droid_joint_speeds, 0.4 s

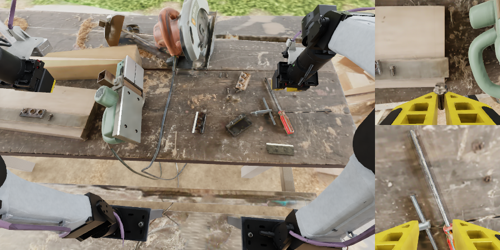R joints -4 115 91 -56 0 -1, 420 -258 81, 18 -1 -98, -5 -100 0, 31. L joints 32 99 95 -78 8 35, 302 398 193, 20 -3 -98, -5 -100 2, 6. Camera 52 3 556, 42 7 -91, 8 -100 -4

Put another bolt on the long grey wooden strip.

[0.59, 0.44, 0.52, -0.25, 0.16, 1.47, 0.67, 0.34, 0.22, -0.51, 0.83, 0.02, 0.24, 1.00]
